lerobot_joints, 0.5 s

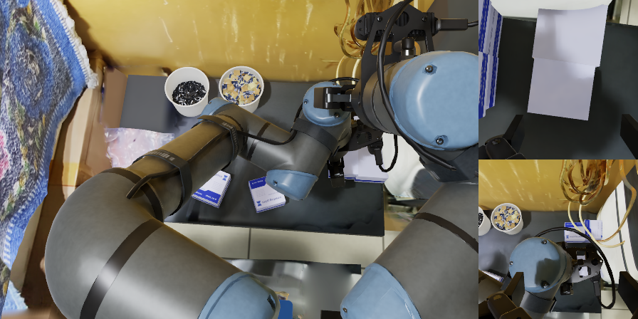R joints -41 -55 -111 -86 70 42, 371 -143 442, 46 0 -89, 4 -100 2, 88. L joints -116 -108 -118 -36 79 54, 401 -167 76, 3 -22 -97, -99 -15 0, 87. Camera 69 -3 1028, 32 5 -95, 8 -100 -3
{"right_j1.pos": -41.3, "right_j2.pos": -54.6, "right_j3.pos": -110.6, "right_j4.pos": -85.8, "right_j5.pos": 70.0, "right_j6.pos": 41.9, "right_grip.pos": 100, "left_j1.pos": -116.4, "left_j2.pos": -107.9, "left_j3.pos": -118.1, "left_j4.pos": -36.4, "left_j5.pos": 79.5, "left_j6.pos": 54.0, "left_grip.pos": 100}

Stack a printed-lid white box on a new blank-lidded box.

{"right_j1.pos": -41.3, "right_j2.pos": -54.6, "right_j3.pos": -110.6, "right_j4.pos": -85.8, "right_j5.pos": 70.0, "right_j6.pos": 41.9, "right_grip.pos": 100, "left_j1.pos": -97.1, "left_j2.pos": -95.3, "left_j3.pos": -140.9, "left_j4.pos": -25.4, "left_j5.pos": 69.1, "left_j6.pos": 64.9, "left_grip.pos": 100}
